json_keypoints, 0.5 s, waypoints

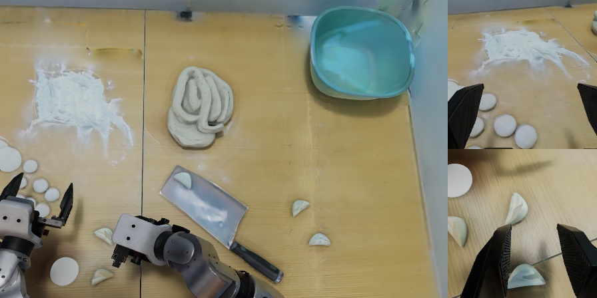R 208 86 54, 26 66 -70, 93 -37 0, 37. L 297 221 79, 92 -22 -32, -23 -97 1, 82. Camera 168 24 839, 24 -15 -96, -4 -99 15
{"right": {"points": [176.4, 6.7, 138.7, 181.8, 96.2, 54.1, 234.4, 75.1, 54.1]}, "left": {"points": [186.9, 248.4, 117.3, 285.6, 171.8, 80.1, 309.3, 271.2, 78.6]}}

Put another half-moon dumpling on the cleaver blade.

{"right": {"points": [167.6, 15.7, 135.4, 169.5, 104.0, 49.2, 223.1, 84.2, 49.1]}, "left": {"points": [186.9, 248.5, 117.3, 285.6, 171.9, 80.0, 309.3, 271.3, 78.6]}}
